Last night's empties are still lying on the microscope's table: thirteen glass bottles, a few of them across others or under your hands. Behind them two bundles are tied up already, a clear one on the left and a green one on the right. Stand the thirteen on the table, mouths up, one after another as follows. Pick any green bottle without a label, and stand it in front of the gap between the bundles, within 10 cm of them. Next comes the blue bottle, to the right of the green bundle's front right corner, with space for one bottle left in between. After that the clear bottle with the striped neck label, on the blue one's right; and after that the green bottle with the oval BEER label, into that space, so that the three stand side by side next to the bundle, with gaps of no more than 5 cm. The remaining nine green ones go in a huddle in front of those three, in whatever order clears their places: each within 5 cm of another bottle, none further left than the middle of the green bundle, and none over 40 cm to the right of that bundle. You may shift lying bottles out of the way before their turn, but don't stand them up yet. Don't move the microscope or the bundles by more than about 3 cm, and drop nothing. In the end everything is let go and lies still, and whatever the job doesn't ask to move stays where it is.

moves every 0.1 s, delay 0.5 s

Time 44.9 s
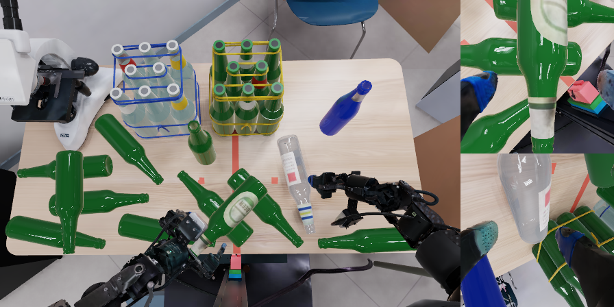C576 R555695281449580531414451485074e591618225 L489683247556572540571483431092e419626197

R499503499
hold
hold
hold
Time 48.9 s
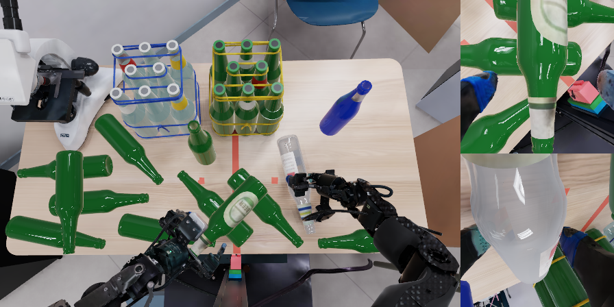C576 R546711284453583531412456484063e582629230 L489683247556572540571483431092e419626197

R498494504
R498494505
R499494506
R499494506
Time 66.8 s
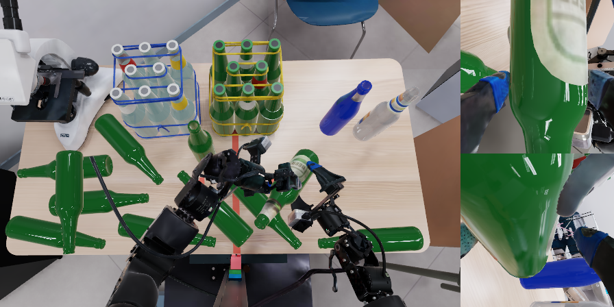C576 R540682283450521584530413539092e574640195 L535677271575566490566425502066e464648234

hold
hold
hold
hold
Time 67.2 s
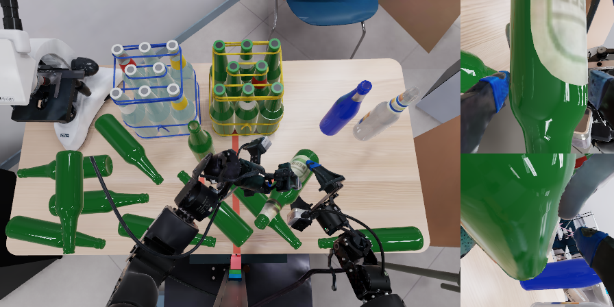C576 R540682283450521584530413540092e574640196 L535677271575566490566425502066e464648234

hold
R501500500500500500460
R501500500500500500460
R501500501500500500460
R500499501501501500460
R501499501501501500460
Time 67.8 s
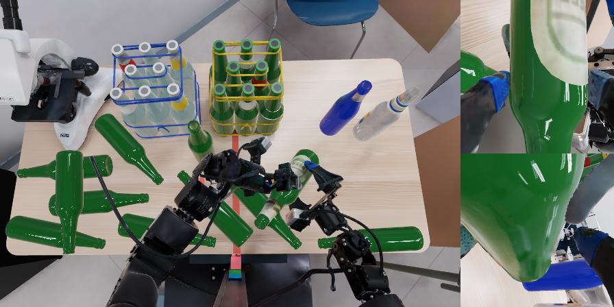C576 R539683283450522584530414541092e573641196 L535677271575566490566425502066e464648234

R500499500501500500460
hold
hold
hold
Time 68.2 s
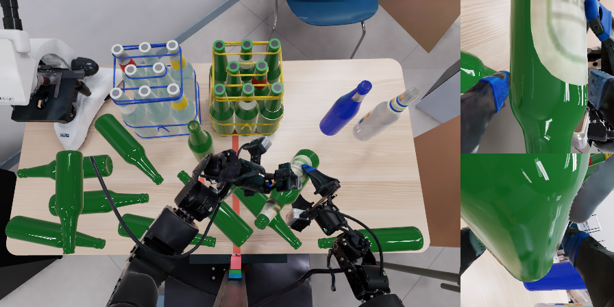C576 R539683283450522584530414541066e573641196 L535677271575565490566425502066e464648234

hold
L500500500500500500527
L500500500500500500527
L500501501500500500522
R497496501 L498503502500499501505
R497495501 L499503501
R498496501 L499502501
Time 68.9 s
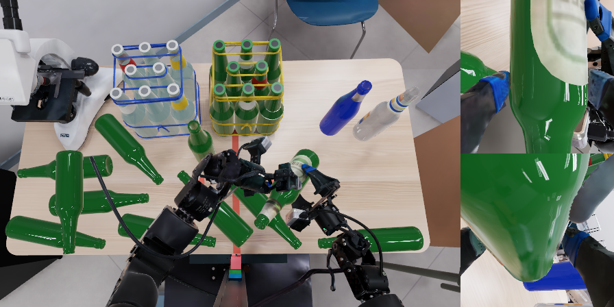C576 R540683283450522584530414540066e573641196 L535677271575565490565424502070e464648234

R499498501
L489493502
L478484503
R511501502497503507490 L470480506505501502500
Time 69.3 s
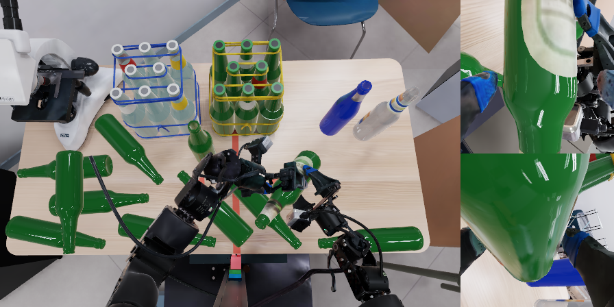C576 R540684283451523584529414541066e573641196 L536676271576564490565424501091e464648234

R521502504495505515490 L468480506511502503500
R528503506495507516490 L468487503514504504500
R527504507494507516490 L469495501516505505500
R523504509494507516490 L469501500516506507500
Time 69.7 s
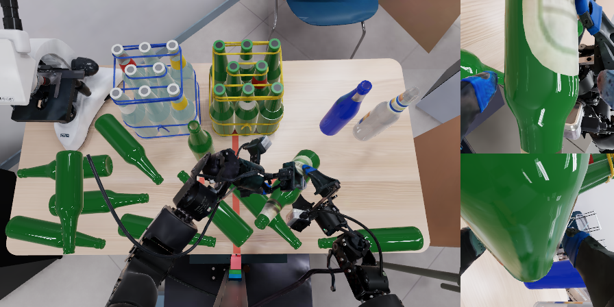C576 R540684283450523584530414541066e573641196 L532674271575565489565424502091e461648234

R520504512494508517490 L469504498515506508500
R514504517494509516490 L469506498515506509500
R509505522493510515490 L469508498514507509500
R503506527492511515490 L467510500513507510500
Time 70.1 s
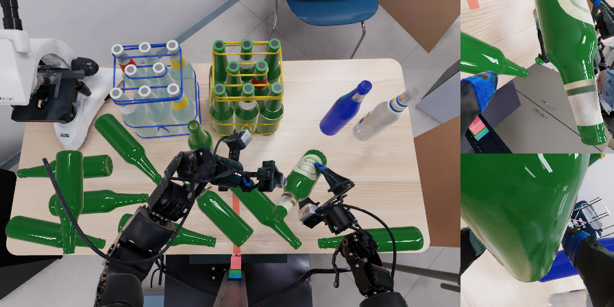C576 R548684285452518586552427544066e573642198 L519668272571570498569429485091e451647233

R501506530492511514490 L466511501513507511500e471484493
R497505532492511514490 L466512501512508511500e471482494
R496505533492511514490 L465512501511509512500
R494505534492511514490 L465511503512509511500
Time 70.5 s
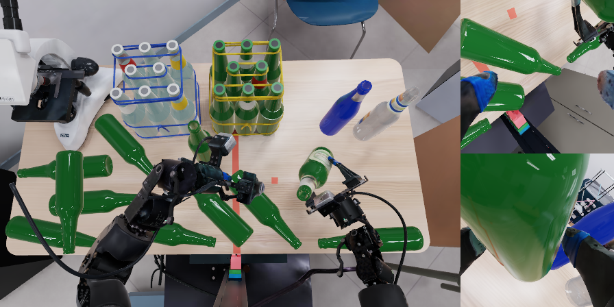C576 R554686291460517590572446543066e570644202 L507670272563578508575443465091e441644229

R494506535491511513490 L465512504511509511500
R494505535491510513490 L465514502510509512500
R494505534491509513490 L467513503510508512500
R496502521495506508490 L479508500505505507500
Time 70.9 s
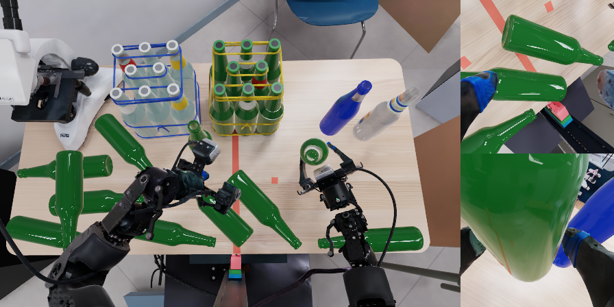C576 R553689304472523593588466535066e564648210 L493676273551585515578463449091e431639225

R498504517496504506490 L483506500504505506500
R500508518494504507490 L481507502506505507500
R499507519494504507490 L479508501505505507500
R498502515497503505490 L486506499503504505500
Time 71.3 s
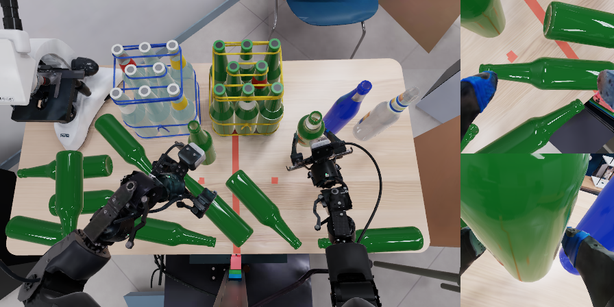C576 R551693317482533593596487523066e557650220 L479680275538589525575486435091e425634222

R497506508498501503490 L492503499
R498509503 L498502499
R498508502 L499501499
R496506503
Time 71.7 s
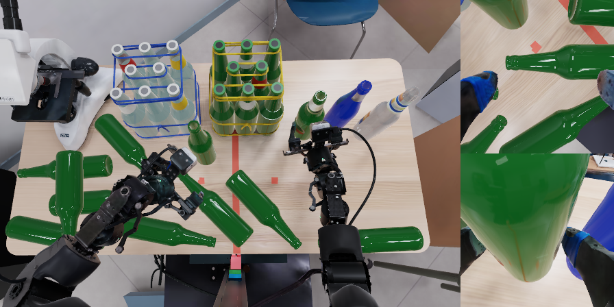C576 R551695323486539591599496516066e553649228 L472682276533590529571497429091e422631219

R495506503
R495506502500498501490
R496506502
R495503502
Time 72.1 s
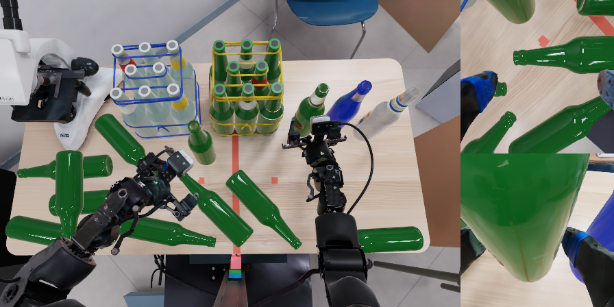C576 R552699325488541591599499513066e552647233 L470683276531590529570499428091e421630219

R495501501
R495501500
R495501500
R495501500
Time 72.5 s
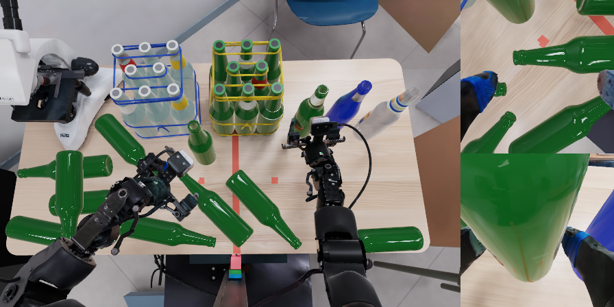C576 R552701326488541591599500513066e551645237 L470683276531590529570499428091e421630219

R495501499
R496501499
R497500499
R498500500
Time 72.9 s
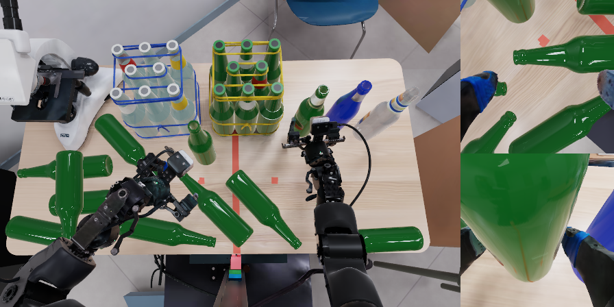C576 R552701326488540591599500513066e551644239 L470683276531590529570499428091e421630219

hold
hold
hold
hold
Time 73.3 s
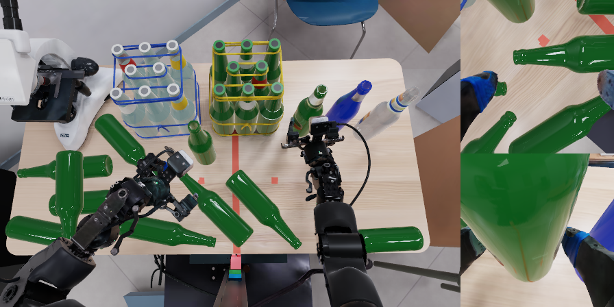C576 R551701326487540591599500514066e551644239 L470683276531591529570499428091e421630219

R500500500499500500514 L489502498505506502500
R500500500499500500513 L478504497510511505500
R502496488500500500510 L472506495510513508500
R504497474 L475504494510514507500
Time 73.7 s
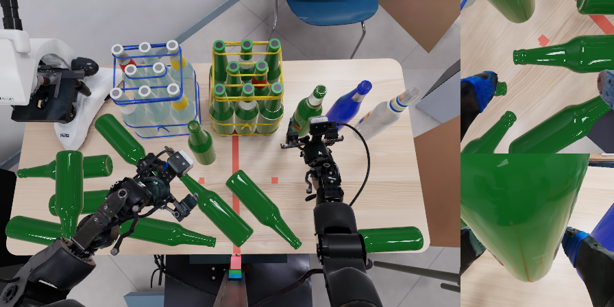C576 R551701326487540591599500514066e551644239 L470683276531591529570499428091e420629218

R509495465500500500500 L476503495510513506500
R513494463502499500500 L476504494509513507500
R512496473 L484503495505508505500
R520499478501498500500 L484503496504507504500
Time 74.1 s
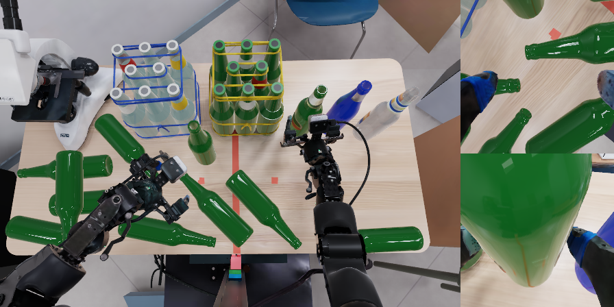C576 R549698327485538591599500516077e552645235 L462684275529589536559513421091e417625214

R528497480503497501500 L482501498506510504500
R534498480502498499500 L479502497505509506500
R533500481501498499500 L481502497505508505500
R534498483501498500500 L483501498505509505500
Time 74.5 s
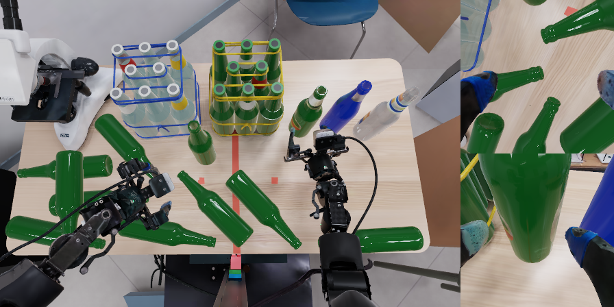C576 R552696314484536592599500517077e555650221 L454685274528586542543528414091e414617210

R540498483501499499500 L480501498505509506500
R527501488 L487500500504505503500
R525501487499499499500 L485499499504506504500
R528497485500497501500 L481498499505510505500
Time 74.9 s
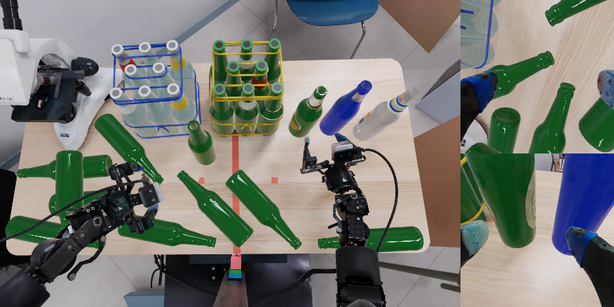C576 R561692309477529593597501523077e562649216 L448685273530584545528538412091e412612209

R533497485 L479498499505509506500
R519501491 L477497499505510507500
R506503496e509494499 L475495498506514507500
R502504497e508495499 L469494498507515509500
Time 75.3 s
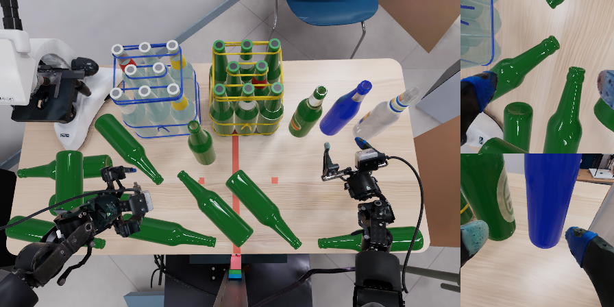C576 R572690305474525593596501526077e568646215 L442685272530583547515545412091e411608208

R501507496497499498500 L468493497506515509500
R501505497 L469491496505515509500
R503504497 L468490496505515509500
R502502499 L469490495505515509500
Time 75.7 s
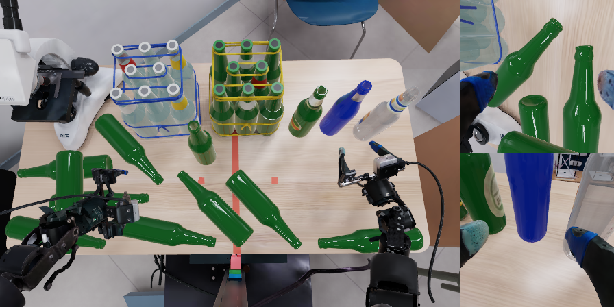C576 R580688303474523594596502526077e572644215 L433684271531582548494552415091e411603207

R502502499 L469490494505515510500
L470490494505515510500
L471490494505515510500
Re506496500 L471492493505515510500
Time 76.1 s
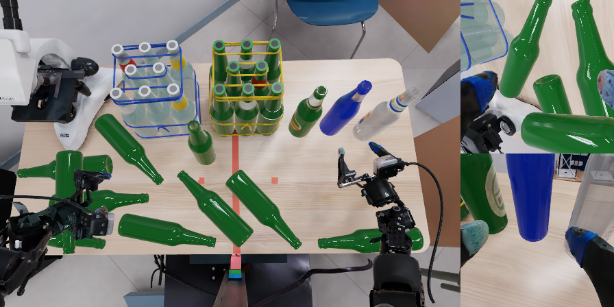C576 R580689302473525593596501527077e573643215 L422680269532582547468556423091e411598207

Re507495500 L471493493505515510500
R498501499 L472495494505515511500
L473497494505515511500
L476500495505515510500
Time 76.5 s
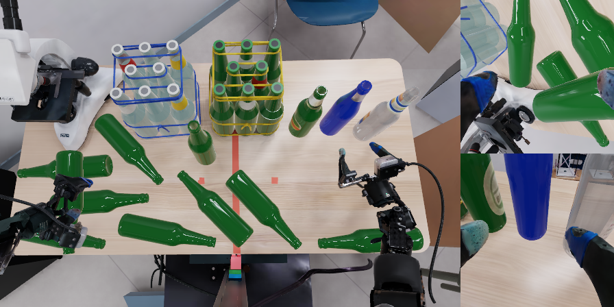C576 R581689302474526593596501527077e574643215 L410677266531584545444554438091e411595207

L477502495505515510500
L482506498506515510500
L485507500506513509500
L493505502505508505500
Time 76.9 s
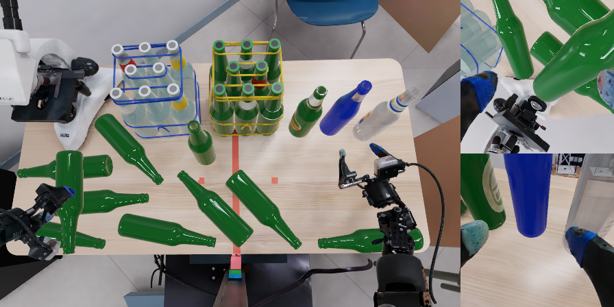C576 R581690302474527593596501527077e575642215 L399674262527586543423546456091e411595207

L498505505504504502500
L501507506503503501500
Re505496502 L503508507503502500500
Re506495502 L502506507503502500500
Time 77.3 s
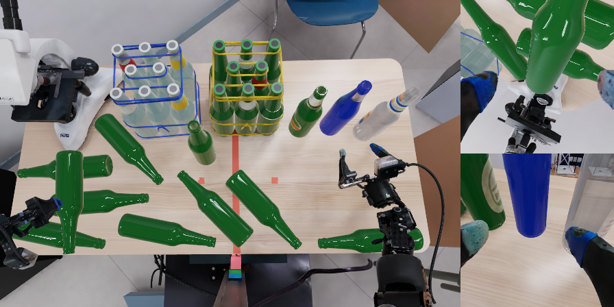C576 R581690302474527593596501527077e575642215 L391677259523588541409535477091e411598207

R499501499 L502505507503502501500
L502505507503502501500
L502506507502502500500
L502503506
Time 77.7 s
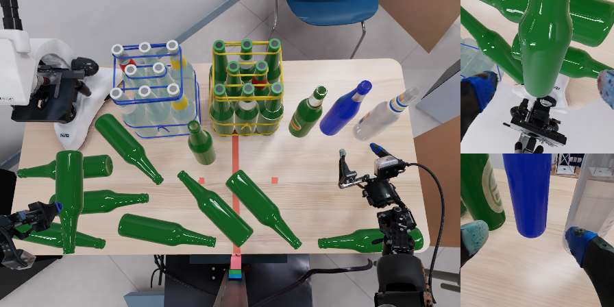C576 R581690302475527593597502526077e575641215 L390680260522588542407532482091e411602207

L502500505
L502499503
L502499503
L503499503
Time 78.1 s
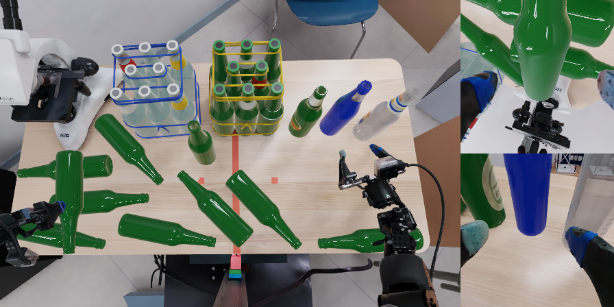C576 R581690301474528593596501527077e577640215 L390682261521588542406530486091e411605207

L503499503
L502500502
hold
hold
